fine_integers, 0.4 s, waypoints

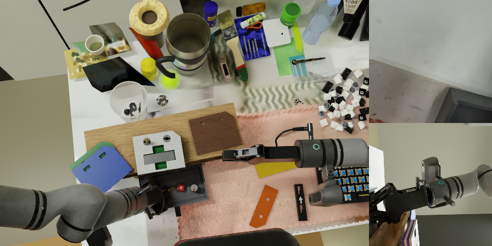R 268 -74 191, 11 99 0, -1 0 100, 16. L 233 70 20, 16 -41 -90, 93 36 0, 9. Camera 126 36 989, 27 -4 -96, -14 -99 0
26826,-7355,19123,1104,21668,21598,1550,23323,6956,2043,15528,22599,-3540,891

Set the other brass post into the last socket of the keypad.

26810,-7343,19130,1101,21667,21600,1625,23294,6975,2025,15537,22599,-3511,861
